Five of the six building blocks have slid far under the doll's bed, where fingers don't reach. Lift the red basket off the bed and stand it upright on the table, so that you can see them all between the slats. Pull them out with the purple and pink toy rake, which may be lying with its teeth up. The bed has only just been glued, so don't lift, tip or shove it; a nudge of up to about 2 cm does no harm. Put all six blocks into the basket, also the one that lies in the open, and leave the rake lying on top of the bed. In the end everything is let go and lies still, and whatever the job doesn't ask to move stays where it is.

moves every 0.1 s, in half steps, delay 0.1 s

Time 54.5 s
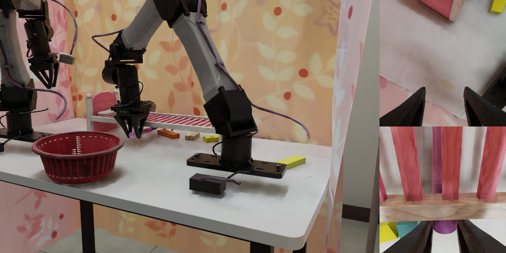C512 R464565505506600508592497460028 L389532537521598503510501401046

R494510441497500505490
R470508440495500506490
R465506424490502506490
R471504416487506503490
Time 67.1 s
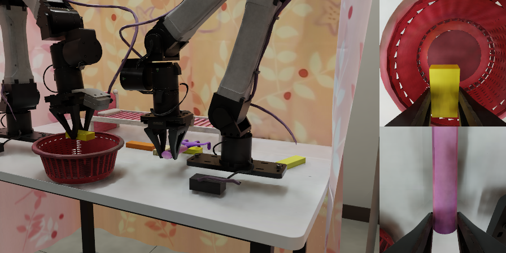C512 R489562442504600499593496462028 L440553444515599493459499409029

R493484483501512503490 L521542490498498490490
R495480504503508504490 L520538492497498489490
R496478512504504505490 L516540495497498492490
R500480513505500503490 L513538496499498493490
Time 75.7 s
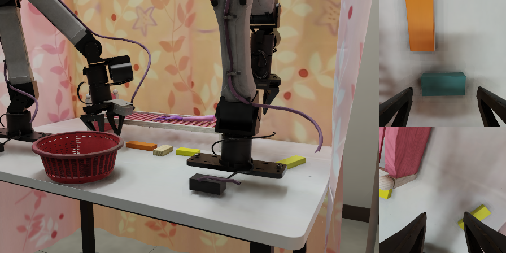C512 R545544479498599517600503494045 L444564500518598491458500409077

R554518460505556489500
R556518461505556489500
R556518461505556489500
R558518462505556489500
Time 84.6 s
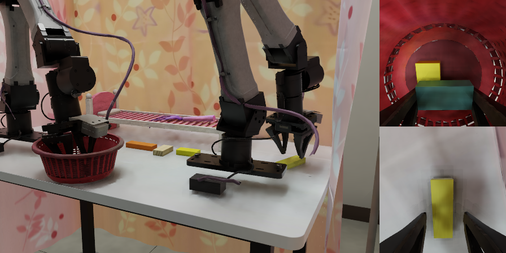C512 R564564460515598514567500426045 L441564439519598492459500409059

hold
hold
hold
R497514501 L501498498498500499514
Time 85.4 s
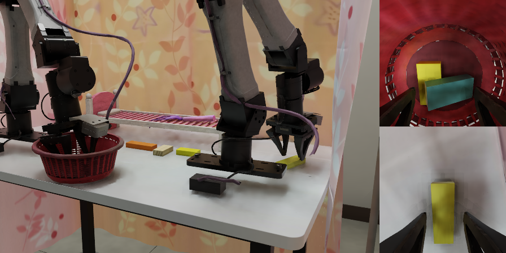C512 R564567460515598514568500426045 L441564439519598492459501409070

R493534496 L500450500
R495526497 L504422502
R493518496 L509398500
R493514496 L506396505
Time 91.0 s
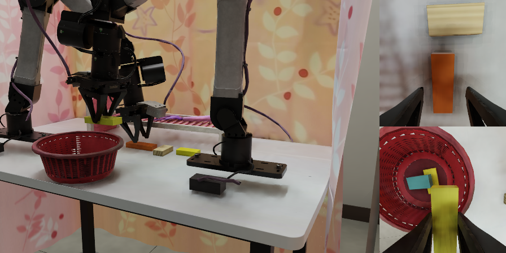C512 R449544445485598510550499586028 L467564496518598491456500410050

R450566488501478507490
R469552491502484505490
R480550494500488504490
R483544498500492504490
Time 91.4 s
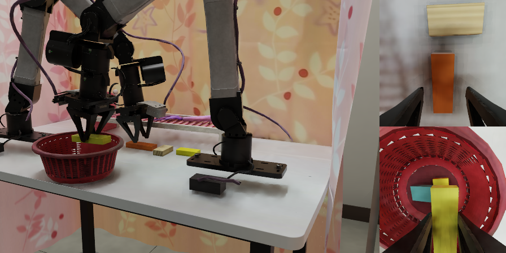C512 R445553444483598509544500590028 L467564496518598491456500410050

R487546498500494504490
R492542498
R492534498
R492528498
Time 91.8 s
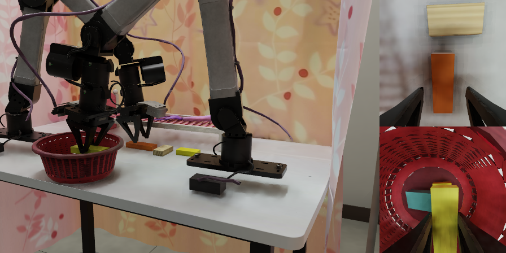C512 R444559444482598509543500590028 L467564496518598491456500410050

R492526498
R496526498
R498526499
R501526498
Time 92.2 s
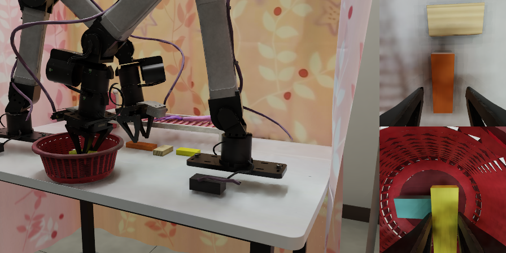C512 R443561444480597509543501590028 L467564496518598491456500410050

R504526497
R506526496498496495490
R509526496499496493490
R511526497499496493490
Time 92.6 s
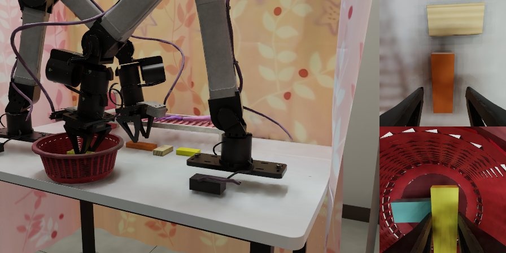C512 R442561444478597509543501590028 L467564496518598491456500410050

R511526497499496493490
R511526497499496493490
R511526497499496493490
R511524497499496493490
R511524497499496493490
R512526495499498493490
R511524497499498493490
R511524497499498493490
R512524495499498493490
R512524495499498493490
R513524497499498493490 L499512502
R513524497499498493490 L498524504
R511524497499498493514 L498532504
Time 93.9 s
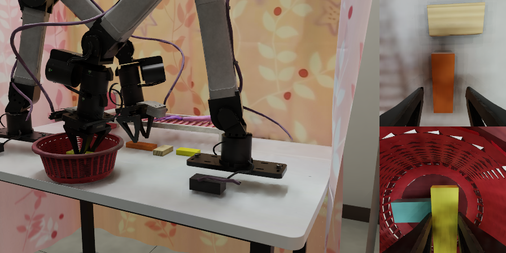C512 R442562444478597509542501591028 L468564496519598492456501410050

R513524496499498493514 L495540502
R512524495499498493512 L490546502
R513518497499498493500 L491548500
R513492496499498493500 L493538501
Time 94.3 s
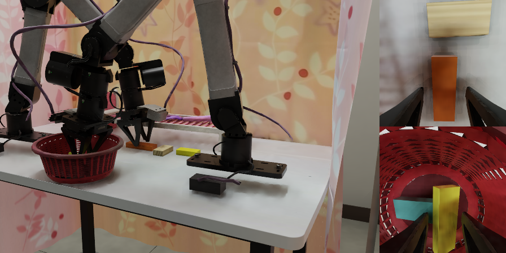C512 R442563444478597509542501591040 L467568496519598492456501410050

R513466496499498493500 L495528502
R515436497498498495500 L495520502
R518408496 L493518501
R513388497 L490516502
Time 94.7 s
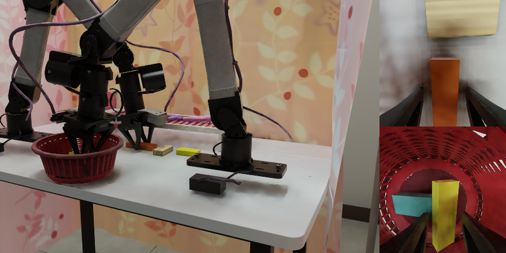C512 R444560443483598508542500591040 L468570496520598492456501410050

R531390496 L491512500
R557406493 L491512500
R583432491501498498505 L491512500501502503460
R596452488500498496505 L491512500501502503460
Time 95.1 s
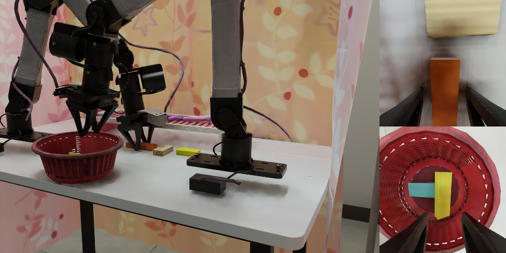C512 R448545443478597509542501591042 L468570496520597491456501410032

R603472496498498495505 L490506502500502504468
R600478506 L490506502500502504473
R595484521 L488482501500500504473
R587490531500496500500 L487458500500500504473
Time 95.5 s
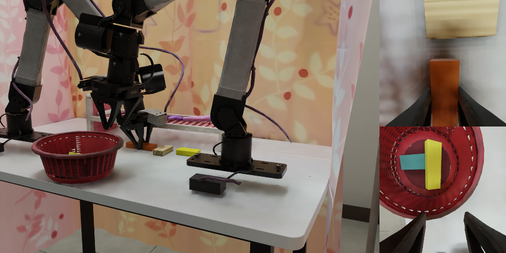C512 R463543443481598509542500591046 L468570496521597491456501410028

R574496536 L473432495
R561498534500492500500 L466406492
R549498532500492500500 L468388488
R547500535502490501500 L462390483
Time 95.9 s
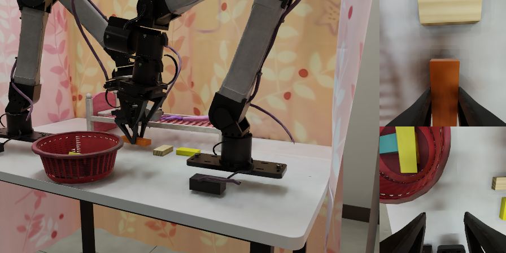C512 R474545450482598509543500590046 L463562495518598491456500410028

R549504541501490503500 L448402478
R539502533501490503500 L449426476
R538502540503490504500 L441432470
R537504546502488505500 L435438465
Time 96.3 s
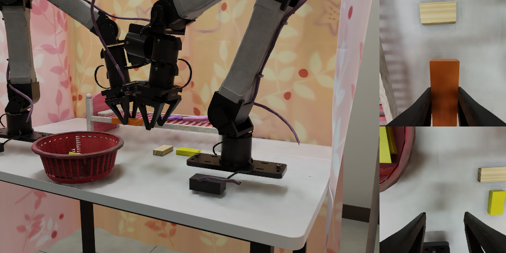C512 R482547456484598508543500590046 L458550493520598491455501410028

R544510559502490505500 L430442453
R544512563504488506500 L433444443
R540514563504484506500 L439458435498494504490
R537516564504484506500 L444466429500492504490
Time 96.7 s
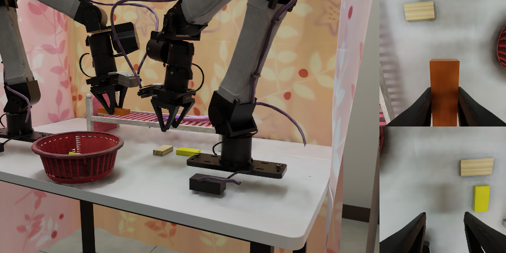C512 R491551467484598507545500589046 L449542484520598491453501412028

R531516558504484506500 L451476425500488504490
R526514554505484507500 L458480425499488502490
R518516545505484507500 L468484427499486502490
R514516539505486507500 L474488428498484499490
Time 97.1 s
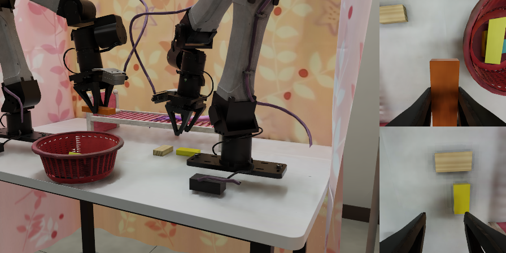C512 R497555476484598507543501590046 L443541470517598490452500412028

R508518529505488507500 L479490426498484499490
R506518523505492507500 L485492423499484497490
R502516519505494507500 L494494420499486497490
R500512518504494506500 L503490416496486494490
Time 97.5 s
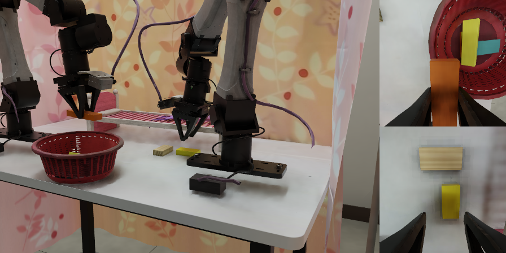C512 R500560479483598507540501592046 L438543458514599492453500412028

R497510514504496505500 L511484413496486491490
R496510512504496505500 L511484412494486490490
R496508507504498506500 L509488412496486491490
R497508505 L506492413496486491490
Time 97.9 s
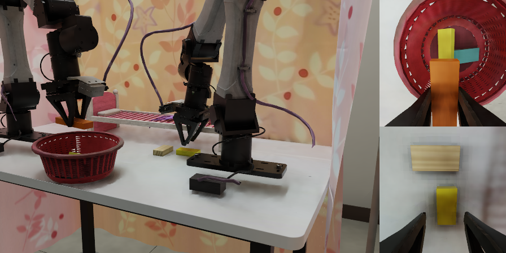C512 R500563480483598507539500592046 L437544445515599493454500411028

R497504505 L506508422496488491490
R495502504 L508520432494488490490
R495498504 L512514454495488493490
R495496504 L514518469495490493490
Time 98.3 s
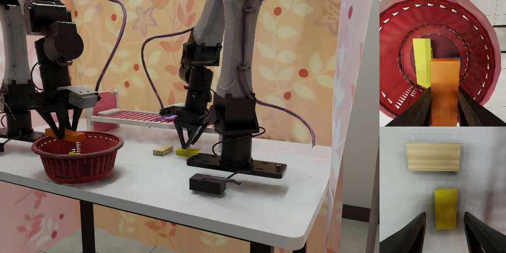C512 R500565480482598508539500592046 L436550434515599493456500410028

R496496503 L512522481495492493490
R497496501 L510526485496496491490
R497496501 L504528488498498495490
R497494501 L505522489498498495490
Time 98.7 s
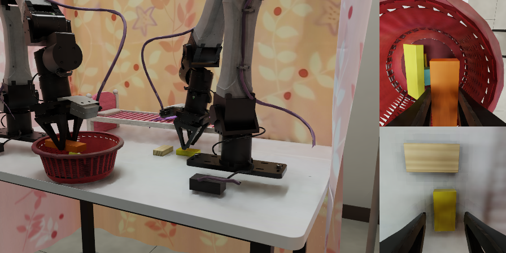C512 R500565481482598508539499592046 L437555433516598492458500409028

R497494501 L507514490498498495490
R496492500 L505510494498498495490
R496492498 L503510495
R496492498 L503512495
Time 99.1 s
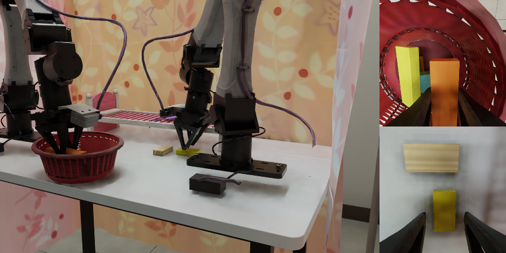C512 R500565481481598508539500592046 L437558432517598492459499409028

R498494499 L503512495
R500494500 L503508495
R500494500 L502500496
R500494500 L502496496
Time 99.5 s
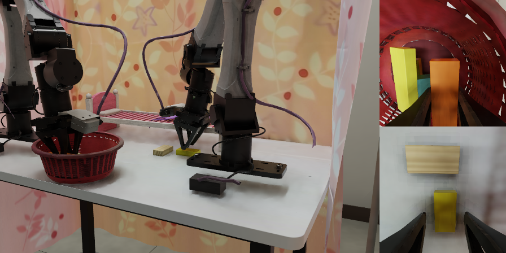C512 R500565481480598508539500592046 L438561432517598492459499409028

L502494496
L501494498
L501494498
L500494500
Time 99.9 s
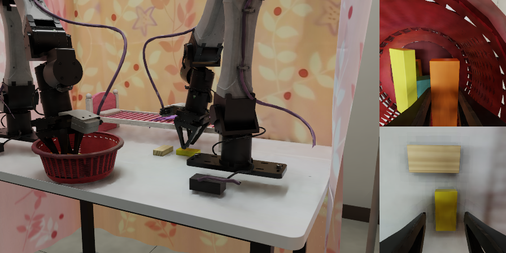C512 R500565480480598508539501592046 L438560432518598492459500409028

L500494500
L500496500
L500496500
L500496500
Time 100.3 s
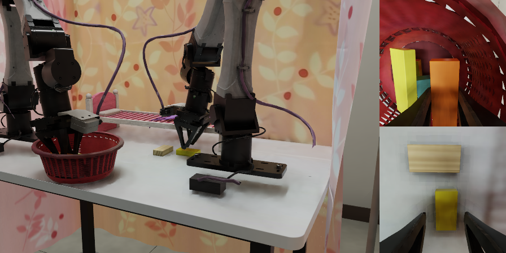C512 R500565480480598508539501592046 L438560432519598492459500409028

L500496500
L500496500
L500496500
R500512504 L500496500
R503526504501504498500 L501496498
R503534504 L501496498
R505542498 L501496498
R505542494 L501496498
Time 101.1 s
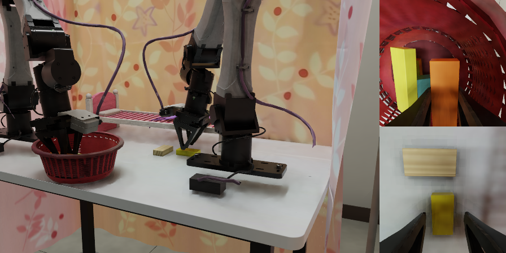C512 R499567482480597509539500592046 L438560432518598493459501409028

R505538494 L501496498
R505530496 L501496498
R506522496 L501496498
R507518495496502498460 L501498498500500500514
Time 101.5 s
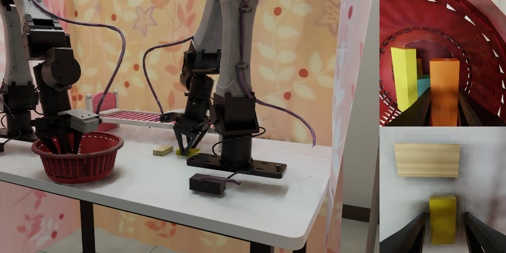C512 R499569482479597510539499592046 L438560432519598492459500409028

R506518492496502498460 L501500498500500500513
R507518490496502498473 L501500498500500500512
R507518490496502498473
R508518488495502497473
